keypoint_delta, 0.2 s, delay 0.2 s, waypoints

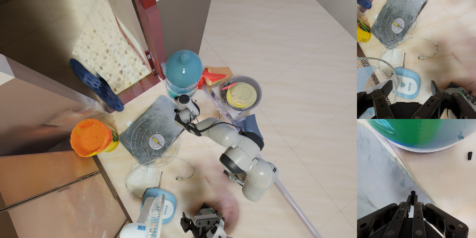R 31 1141 260, 0 100 -1, 99 1 11, 10. L 71 804 -391, -27 95 18, 96 28 -6, 87. Camera 1191, 0 99 17, 100 0 0

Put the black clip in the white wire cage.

R450439443511501501491500505 L501500500497500500498499499
